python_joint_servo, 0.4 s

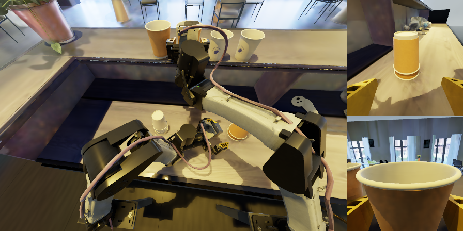R joints 43 134 120 28 44 -10, 549 41 352, 99 -4 17, -4 -100 0, 89. L joints -48 124 51 66 20 2, 311 -115 87, 37 -92 -12, -93 -37 1, 94. Camera 81 50 567, 54 7 -84, 8 -100 -4
right.servo_j([0.752, 2.334, 2.087, 0.486, 0.776, -0.176])
right.gripper.move(0.089)
left.servo_j([-0.831, 2.172, 0.888, 1.156, 0.356, 0.038])
left.gripper.move(0.094)

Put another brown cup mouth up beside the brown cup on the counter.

right.servo_j([0.806, 2.192, 1.870, 0.566, 0.840, -0.188])
